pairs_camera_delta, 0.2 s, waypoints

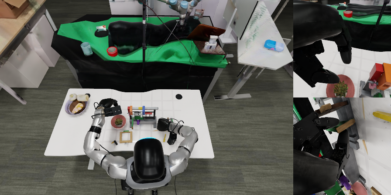R 132 214 1183, 22 5 97, -97 14 22, 14, tips -8 77 126, 2 100 124, -44 50 62. L -202 87 1035, 39 55 74, -31 83 -46, 31, tips -15 -67 126, -15 -108 125, -52 -47 58. Camera 1138, -1 -57 -82

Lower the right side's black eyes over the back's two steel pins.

R: position x=+2 y=+2 z=+6 rotation rx=+0.2 ry=+0.3 rz=+0.1 grip=-3 index index_x=+0 index_y=+0 index_z=+0 | L: position x=+0 y=+0 z=+0 rotation rx=+0.0 ry=-0.1 rz=+0.1 grip=+3 thumb thumb_x=+0 thumb_y=+0 thumb_z=+0 index index_x=+0 index_y=+0 index_z=+0
